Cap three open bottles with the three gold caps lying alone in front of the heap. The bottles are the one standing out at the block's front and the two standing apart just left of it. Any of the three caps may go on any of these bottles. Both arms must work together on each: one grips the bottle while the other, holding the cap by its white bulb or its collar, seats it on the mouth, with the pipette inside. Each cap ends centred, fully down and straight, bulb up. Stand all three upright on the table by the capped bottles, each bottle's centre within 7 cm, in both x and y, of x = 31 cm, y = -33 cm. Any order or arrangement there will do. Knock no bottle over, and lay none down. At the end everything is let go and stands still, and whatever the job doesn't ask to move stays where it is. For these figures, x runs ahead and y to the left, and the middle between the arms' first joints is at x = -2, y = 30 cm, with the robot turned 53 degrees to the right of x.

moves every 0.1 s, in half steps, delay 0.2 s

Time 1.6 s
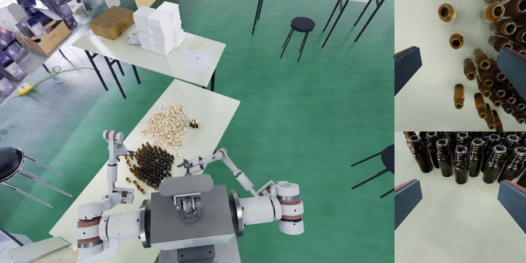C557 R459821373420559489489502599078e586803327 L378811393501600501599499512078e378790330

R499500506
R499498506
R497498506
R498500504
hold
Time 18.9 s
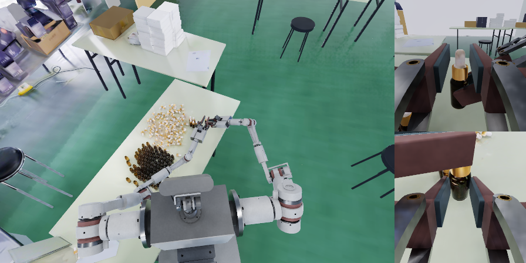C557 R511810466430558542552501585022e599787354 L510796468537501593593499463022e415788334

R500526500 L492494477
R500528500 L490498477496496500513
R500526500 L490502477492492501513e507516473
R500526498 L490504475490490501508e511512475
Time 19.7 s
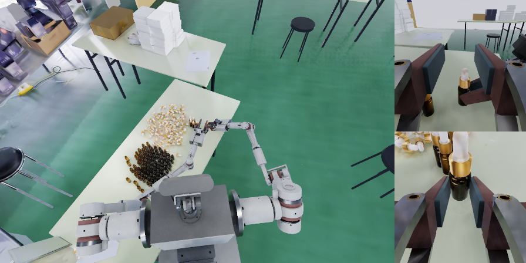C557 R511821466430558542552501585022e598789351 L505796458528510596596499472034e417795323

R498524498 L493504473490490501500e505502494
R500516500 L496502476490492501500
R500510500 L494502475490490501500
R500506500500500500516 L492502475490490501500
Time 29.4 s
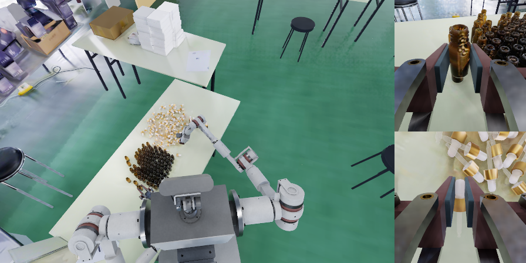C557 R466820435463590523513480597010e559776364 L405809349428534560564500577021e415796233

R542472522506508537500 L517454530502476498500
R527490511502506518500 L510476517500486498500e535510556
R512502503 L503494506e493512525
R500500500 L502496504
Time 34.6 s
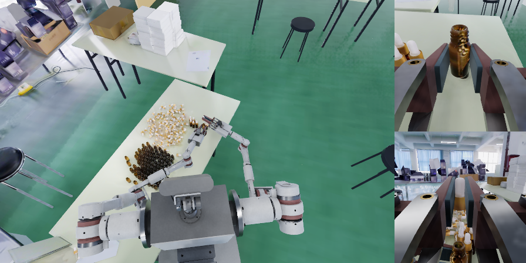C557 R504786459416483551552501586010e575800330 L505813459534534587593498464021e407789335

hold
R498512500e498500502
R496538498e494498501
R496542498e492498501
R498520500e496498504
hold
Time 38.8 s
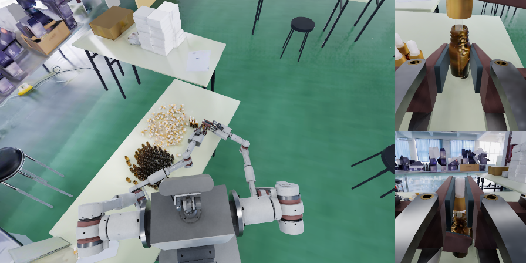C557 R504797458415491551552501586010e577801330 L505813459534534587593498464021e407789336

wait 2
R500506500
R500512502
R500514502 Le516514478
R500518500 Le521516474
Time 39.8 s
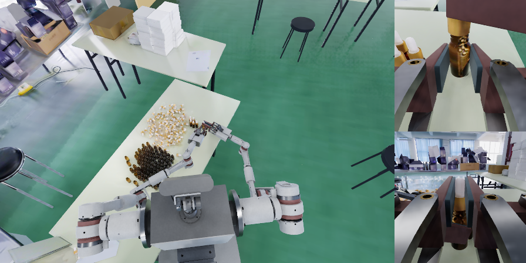C557 R504801458415491551552501586010e576801330 L505813459534535587593498464021e409790333

R500504502500500500514 Le514510483
R500502502500500500513 Le512508485
R500500500500500500509
hold
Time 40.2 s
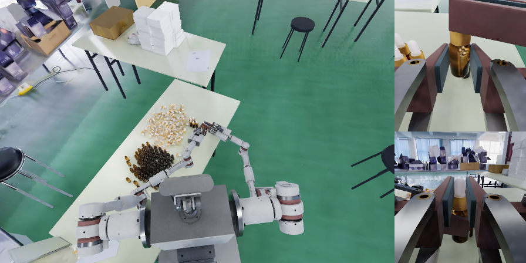C557 R504802459415491551552501586020e576801330 L505813460534535587593499464021e410791332

hold
hold
R509496495 L500508500
R515494491 L498518502
R517490490 L500522500
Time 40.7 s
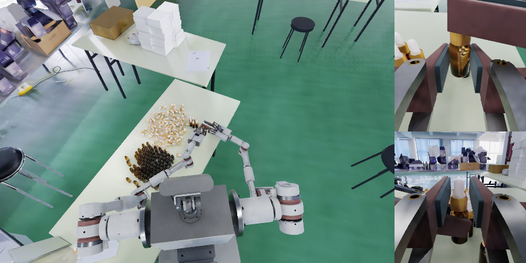C557 R504802458415491551551501586021e577801330 L505813460534534587593499464021e411791331

R521492486498502498500 L500526500
R518500486487506489529 L500528500
R514506485478510482529 L498528500
R512504483478512478518 L500528500
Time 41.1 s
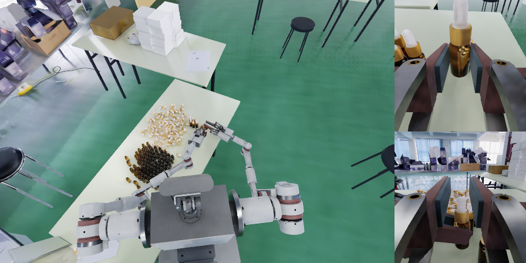C557 R508799456415494552552502585026e580802327 L505817460535534587593499464021e411792330

R510506481476512478500 L500526500
R510504481476512478500 L500524500
R512504483476512476500 L500524498
R512504485476512476500 L500518498
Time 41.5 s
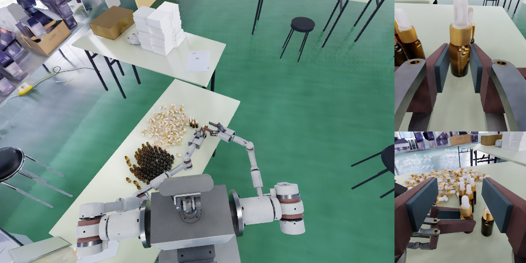C557 R510802452422522559562511578049e589803321 L505824460535534587593499464021e413792329

R511502487476512478500 L500512500
R511500487476514478500 L500506500500500500515
R509500487476514478500 L500502500500500500515
R507498489480510480500 L500500500500500500511
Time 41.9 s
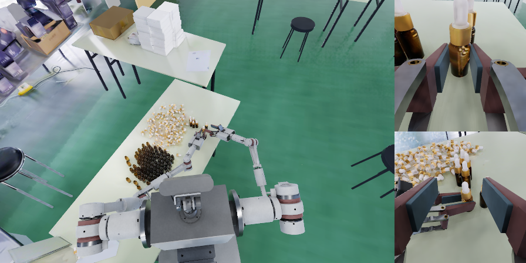C557 R513804449433545560571514569049e593802324 L505826460535534587593499464023e414793328

R505496490483508484500
R503484494480510482500 L493484485
R498470496474512477500 L487468469
R492454497476512478500 L482454454500494500500
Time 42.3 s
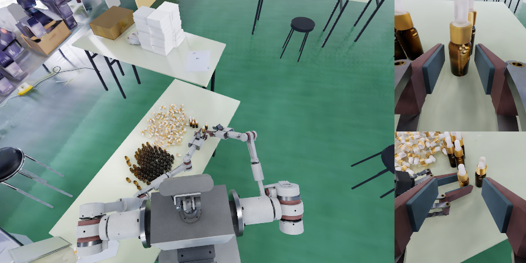C557 R516805446447564555579514560049e589799334 L505825459535534587593499464034e413793327

R490448497476512479500 L477446445500484500500
R490446497476514479500 L480442442500480498500
R490444495476512478500 L480442440500476498500
R491446493476512478500 L482440438500474500500
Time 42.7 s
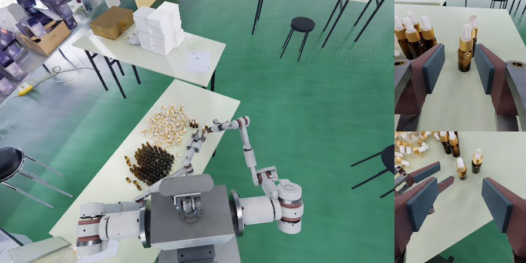C557 R515797444465583544587511548049e579788354 L500816450526534590596499472034e411797321

R490446495476512479500 L482440438498476500500
R490452495474512479500 L485446446500480498500
R492456495474512479500 L486454454500482498500e546502460
R494472499482552500500 L492476475500490500500e531500475
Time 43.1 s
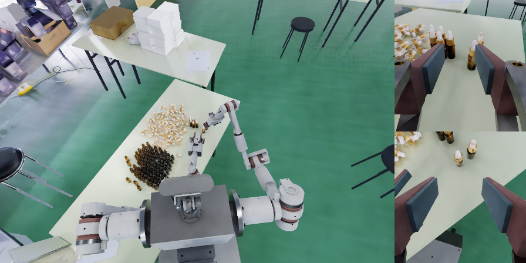C557 R514787442485595528593504538049e567772370 L495802437509534594600500491034e420799311

R496490502492592517500e443500482 L503494492
R496500498494596521500e445512470 L500500498
R492500495492598523500
R494500497492598521500
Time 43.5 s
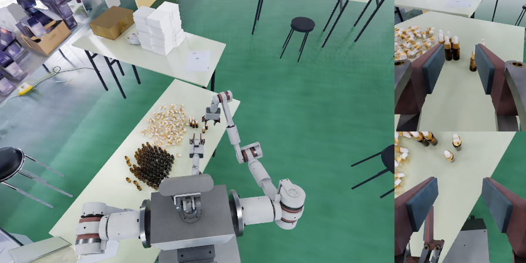C557 R514782442493597521599510487049e555763373 L494797432503534594600499497034e425800306

R494500497494598521500
R496500498497552514500
R496502498498506504500e502500500
hold
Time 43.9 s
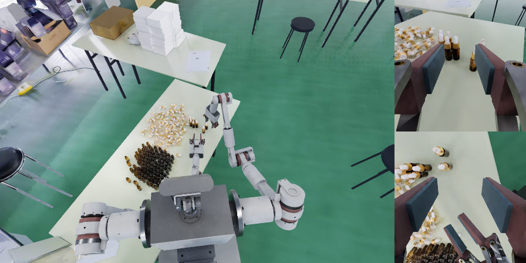C557 R513782441493598521562520425049e546764369 L494797432503534594600499497034e425800306

hold
hold
hold
L479510488498494500500e495506485
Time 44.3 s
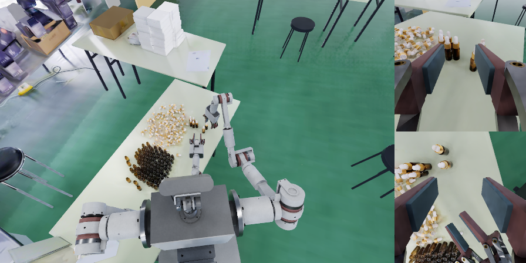C557 R513782441493598520562521425049e546764369 L494797432503534594600499497034e425800305

L423536448496480500500e475522445
L356562391496466500500e450538393
L305574336496454502500e429540346
L278564291496446502500e420526319
L273538262498444502500e415504307
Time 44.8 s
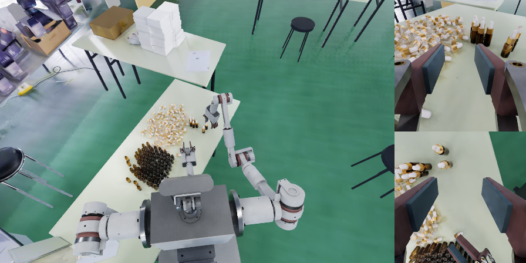C557 R513782441493598520562520425049e546764369 L470805416484535592598499518034e418804290

L285510255498444500500e416482313
L315488276500452500500e426466338
L361478323502464500500e438462373
L420484394500478500500e465472426
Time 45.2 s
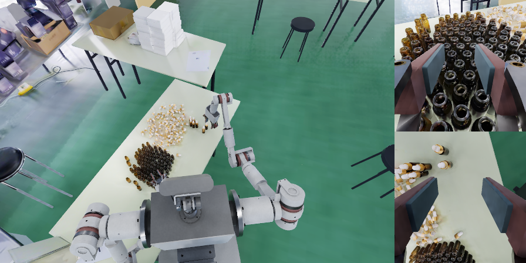C557 R513782441493598520562521425049e546764369 L416809361443535574579499561034e400804251

L474496461500492500500e489488473
L497500494
hold
hold
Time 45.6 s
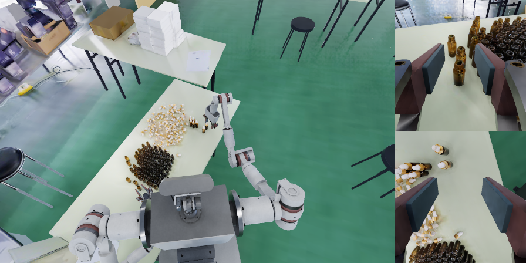C557 R513782441493598520562521425049e546764369 L406807347435535568572499569034e394800238

hold
R496500500e500500500
R486502497502502500500e498500498
R472508495502506500500e496502498
R461512492500508500500e494500497
R451516487498510502500e492500497
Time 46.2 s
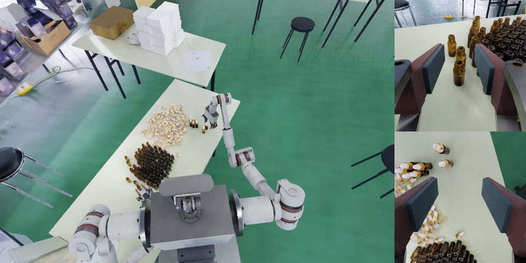C557 R511783441493597522560521423049e546764368 L406807347436535568572499569034e394800238

R441520482500514502500e492500497
R436524477500516502500e492502495
R430530473498516502500e490500495
R429536469496518502500e488500495
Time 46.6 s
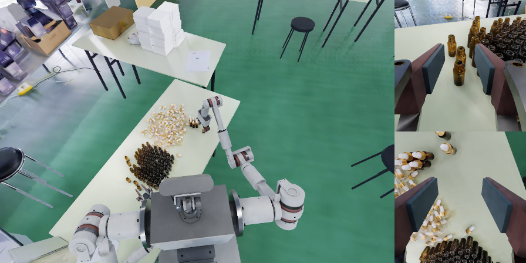C557 R500787438493597521552522417049e545765368 L406807347436535568572499569034e394800238

R431540465496520502500e488502495
R434544459496522502500e492502495
R438548458496524502500e492504495
R444550456496524502500e490502495
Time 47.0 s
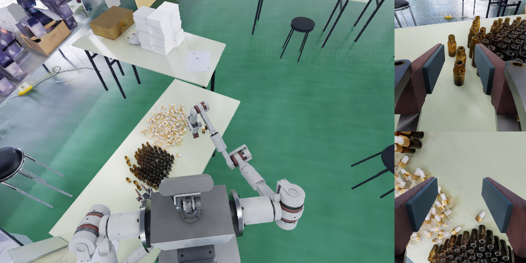C557 R483796429495598519535520408049e542765367 L406807347436535568572499569034e394800238

R450552455494524501500e492502495
R456552457494526499500e492500495
R464550458496526500500e492500497
R470546461496522500500e494502495
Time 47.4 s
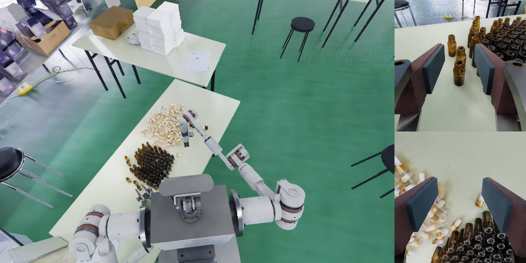C557 R471808420497599516514516402049e541765366 L406807347436535568572499569034e394800238

R477542468496520498500e492500497
R483536472496518498500e494498497
R488530477498516498500e496500498
R492522483498512500500e498500498
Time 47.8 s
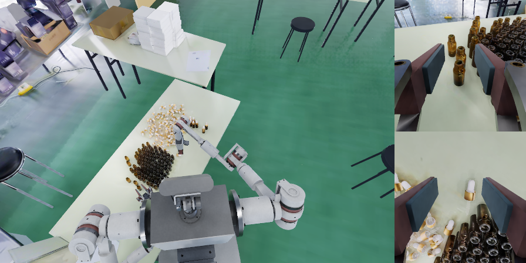C557 R466816413500599513499513401049e539765365 L406807347436535568572499569034e394800238

R495512491e500500500
R500504498e500500500
hold
hold
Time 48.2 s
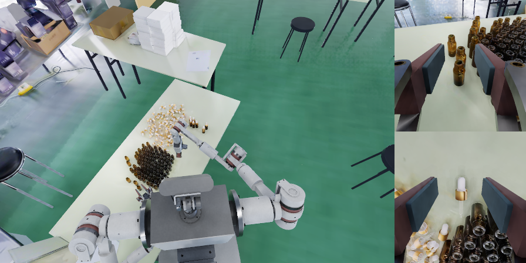C557 R464820410501599512492512401049e539765365 L406807347436535568572499569034e394800238

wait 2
R498504500500502500494 L500508502
R498510500500502500494 L498514504
R498512500500500500487 L496518504e522482462
R498512500500500500487 L496522504e529478451
R498516500500500500487e490510483 L492528497
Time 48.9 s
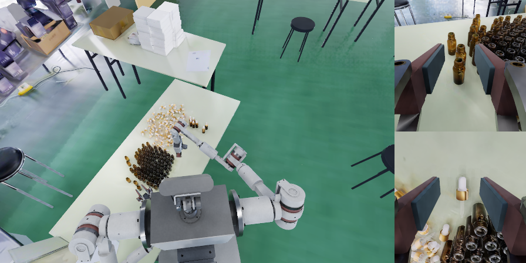C557 R464821410501599512492512401040e538766364 L406809349436534569573498568034e394800236

R498518502500500498489e488512481 L492524503
R496522498498500500493 L494522503e514488479
R498524500 L496522504e521486474
R502524502 L494526499
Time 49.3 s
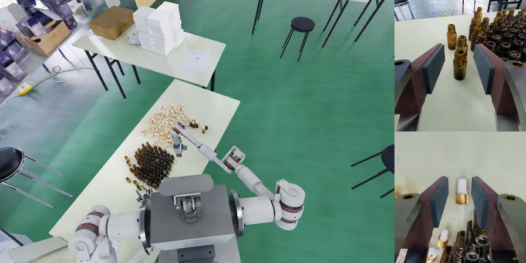C557 R463825410501599512491512401024e537767362 L404814349436534569573498568034e396797231

R502522502 L494524503
R502518502 L493524505
R500514502 L495524506e511494489
R500508500 L495524506e513492487
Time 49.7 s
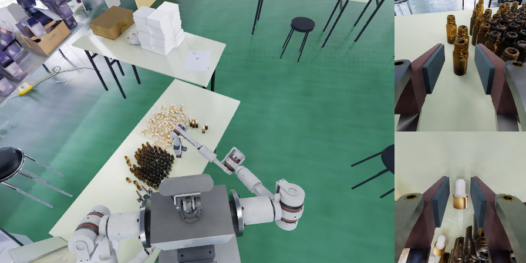C557 R463829411501599512491512401024e537768361 L404819349436535568572499569034e398796229

L492524501
L491518507
L489514511
L487510513
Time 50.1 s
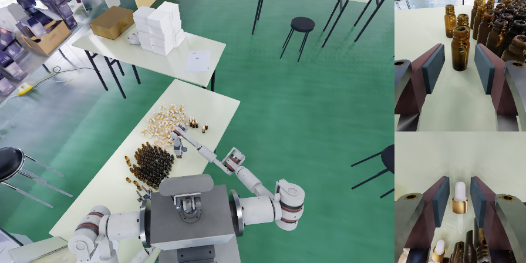C557 R463831411501599512491512401024e537769361 L402824350436535568572499569034e399796228

L486506515
Re495504491 L489504513
Re495506491 L491502509
R498500498500500500494 L496500504500500500494
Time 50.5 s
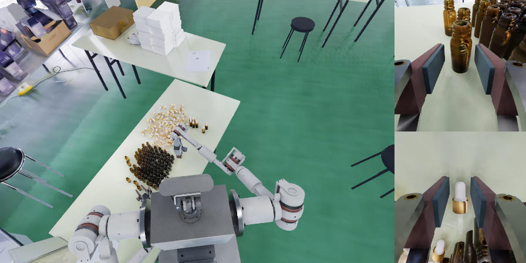C557 R464831412502599512491513401024e537769361 L399827353436535568572499569034e397796230

R500500502502500500494 L500500500500500500494
R500500502500500500488 L500500500500500500487
R502500500500500500490 L500500500500500500487
R502500500500500500492 L500500500500500500487
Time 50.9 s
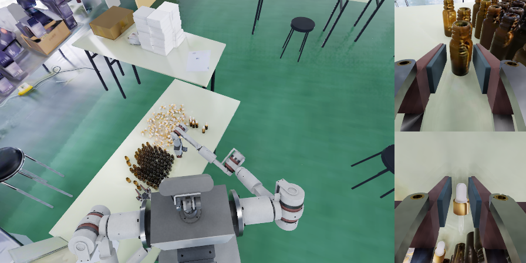C557 R464831411501599512492512401016e537769360 L399827354436535568572499569028e397797230

R500500500500500500494 L500500500500500500488
R498498502500500500495 L500500500500500500494
R500500500500500500495 L500500500500500500494
R506484505500496500504 L500474500500500500494
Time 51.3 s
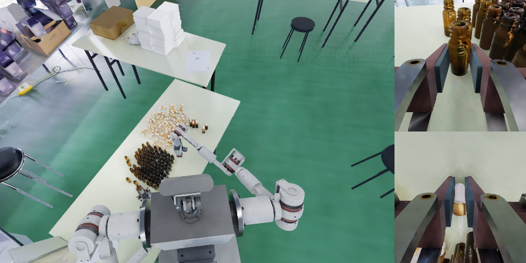C557 R464831411501599512491512401011e537769360 L399827354436535568572499569021e397797230

R509470509500492498500 L500448502500500500504
R533456535500478498500 L502426502500498500500
R556444560500466496500 L502410502500496500500
R553454558501466494500 L511426515500480498500e598506530
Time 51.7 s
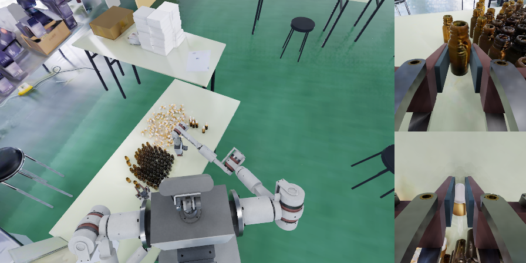C557 R465827413501599512498512401011e538768362 L399819355436534568573499569021e400797231

R536464542500466496500 L518446526500466498500e632514571
R531470533500466496500 L519456530502468498500
R529474529500464496500 L515460528502474498500
R514486518500480498500 L509480515500486498500e533510556
